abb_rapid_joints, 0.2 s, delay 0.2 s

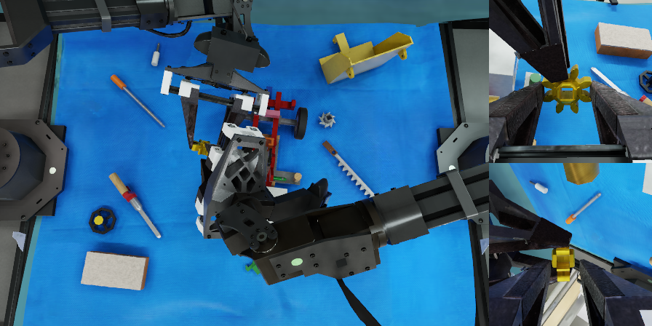R joints 18 26 -16 -50 75 -141, -14 64 185, 65 35 -67, -76 27 -59, 22. L joints 23 30 -9 -53 112 110, 5 75 176, -90 21 -38, 12 96 25, 35. Camera -136 20 657, 23 -1 -97, 1 -100 1
T_ROB_R: MoveAbsJ [18.1,26.5,-15.8,-49.6,75.0,-141.5], vmax, fine, tool0;
T_ROB_R: g_MoveTo 21.9;
T_ROB_L: MoveAbsJ [23.4,30.2,-8.5,-53.4,112.2,110.3], vmax, fine, tool0;
T_ROB_L: g_MoveTo 35.1;

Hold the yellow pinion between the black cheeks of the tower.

T_ROB_R: MoveAbsJ [18.1,26.5,-15.6,-49.8,74.9,-141.3], vmax, fine, tool0;
T_ROB_R: g_MoveTo 0.0;
T_ROB_L: MoveAbsJ [23.4,30.2,-8.5,-53.2,112.2,110.3], vmax, fine, tool0;
T_ROB_L: g_MoveTo 0.0;
